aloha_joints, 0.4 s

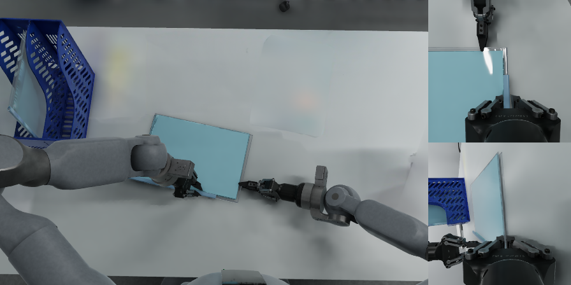R joints -30 35 -61 93 128 -20 -17, 350 -27 11, 23 89 -39, -17 -36 -92, 5. L joints 154 42 -74 -108 -45 17 28, 320 95 23, -11 -42 -90, -98 20 2, 15. Camera 94 48 1249, 30 1 -96, 3 -100 0
[2.690, 0.740, -1.296, -1.880, -0.788, 0.302, 0.494, 0.15, -0.515, 0.617, -1.062, 1.625, 2.226, -0.347, -0.303, 0.05]

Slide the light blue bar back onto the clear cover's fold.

[2.707, 0.823, -1.315, -1.898, -0.853, 0.352, 0.429, 0.00, -0.515, 0.617, -1.062, 1.625, 2.226, -0.347, -0.303, 0.00]
